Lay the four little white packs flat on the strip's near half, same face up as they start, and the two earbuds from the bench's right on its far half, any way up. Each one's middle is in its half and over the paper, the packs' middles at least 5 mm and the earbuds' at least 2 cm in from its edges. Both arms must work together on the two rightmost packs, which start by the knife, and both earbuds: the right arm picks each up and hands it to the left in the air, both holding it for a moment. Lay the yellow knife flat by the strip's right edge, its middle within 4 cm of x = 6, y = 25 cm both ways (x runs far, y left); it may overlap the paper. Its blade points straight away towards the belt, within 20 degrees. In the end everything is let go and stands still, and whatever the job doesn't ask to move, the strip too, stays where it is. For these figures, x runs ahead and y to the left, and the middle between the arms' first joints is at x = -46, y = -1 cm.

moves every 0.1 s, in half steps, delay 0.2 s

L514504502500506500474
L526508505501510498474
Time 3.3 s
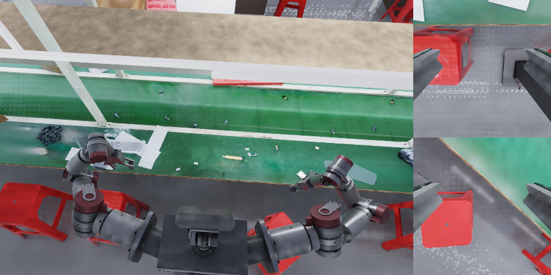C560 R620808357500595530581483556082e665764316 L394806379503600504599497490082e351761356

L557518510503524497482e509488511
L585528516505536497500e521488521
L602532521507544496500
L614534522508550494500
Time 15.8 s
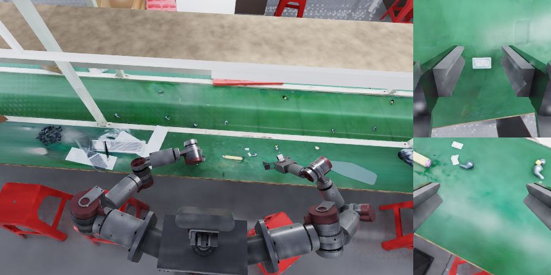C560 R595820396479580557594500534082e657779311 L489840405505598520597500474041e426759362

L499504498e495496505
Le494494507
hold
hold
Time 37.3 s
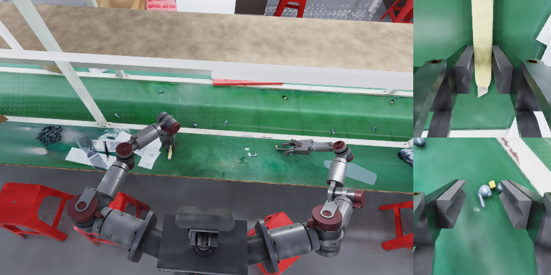C560 R617834423443573537555500583038e649772329 L448842424499600500401499511018e412744373

hold
Le491504502
Le491504502
Le491502502
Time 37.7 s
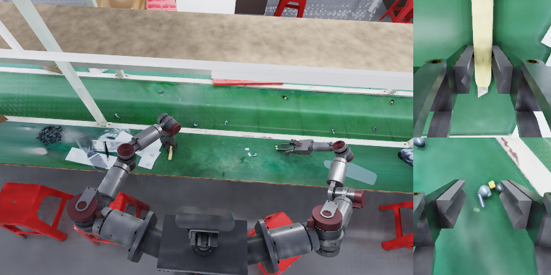C560 R617834423443574537555500583038e649772329 L449843423500600500401500511018e413745373

Le491502502
Le491502502
R500510500500498500479 L498500499500502500515e489500503
R500520500500496500479 L498500499500502500515e491500504
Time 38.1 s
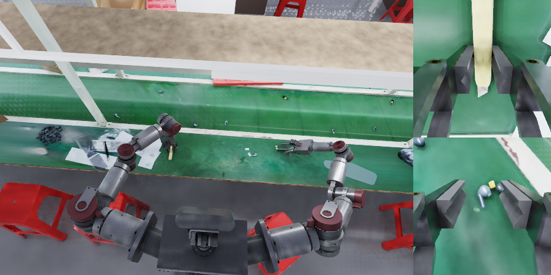C560 R617834423443574537555500583038e649772330 L449843423500600500401500511018e413745373

R499524502500496500486 L500500500500500500512
R498526501
R498522501
R500520500
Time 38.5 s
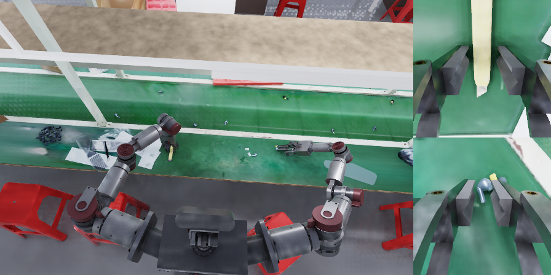C560 R618839423443574536553500585018e648772331 L449844423500600500401500512032e413745373

R500510500
hold
hold
hold
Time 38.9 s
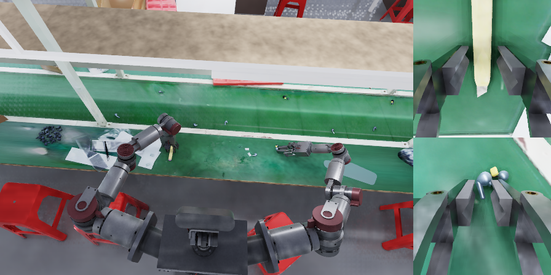C560 R618841423443574536553500585018e647772332 L449844423500600500401500512032e413745373

R498504501
R495506503
R496506501
R498508501
R499504502500500500482
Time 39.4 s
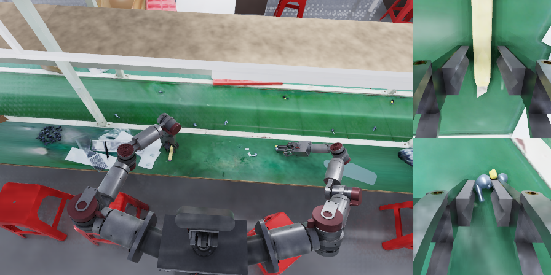C560 R617841424442573536553500585018e646772332 L449844423500600500401500512032e413745373

R498502499498500499482
R502508492499500498492
R503498497500500500494
R504502495498500499494
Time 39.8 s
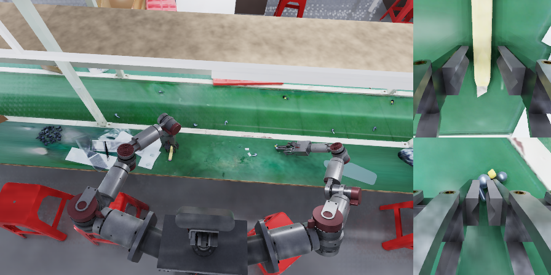C560 R617841424443573537553499585007e646772332 L449844423500600500401500512032e413745373

R501500498500500500494
hold
hold
hold
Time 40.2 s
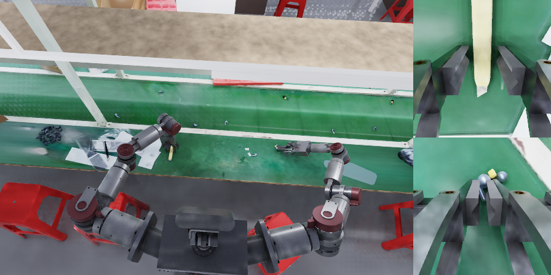C560 R617841424442573537553500585007e647772332 L449844423500600500401500512032e413745373

hold
R500490500 L499482502
R500478500 L499464502
R488464499 L513438497499490496523e476468512
R478456498502498501494 L527422493496480491523
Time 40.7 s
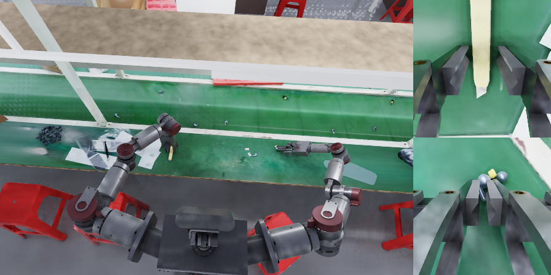C560 R617840423442573536553500585007e647773331 L449841423499600499401499512032e412743373

R449470490508494502494 L558444485490460476514
R425484485510494503494 L583472478486442467500
R405496477510494501494 L582488473485442467500
R392498478512492501494 L575494476486446469500
